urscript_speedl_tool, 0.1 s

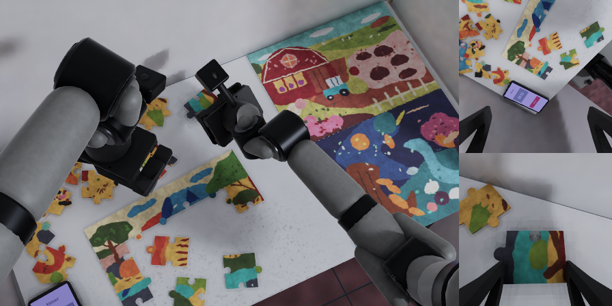R -35 1056 560, -51 67 53, 72 0 69, 56. L -143 781 321, 3 100 -1, 89 -3 -45, 89. Camera 1095, 0 91 41, 100 0 0

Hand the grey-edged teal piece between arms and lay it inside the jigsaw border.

speedl(in_tool([-0.015, -0.090, -0.138, 0.44, 0.04, -0.38]), a=5) # right
rq_move(113) # right
speedl(in_tool([0.000, 0.000, 0.000, 0.00, 0.00, 0.00]), a=5) # left
rq_move(2) # left
